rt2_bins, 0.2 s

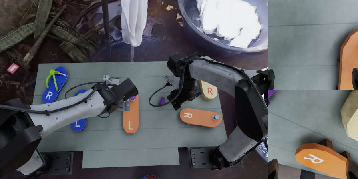R 225 -232 157, -30 -13 -94, 50 -86 -4, 83. L 235 75 163, 25 5 -97, -2 -100 -6, 97. Camera 55 3 883, 31 -3 -95, -3 -100 2

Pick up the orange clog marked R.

0 121 120 130 128 127 157 7 128 128 128 128 128 128 0
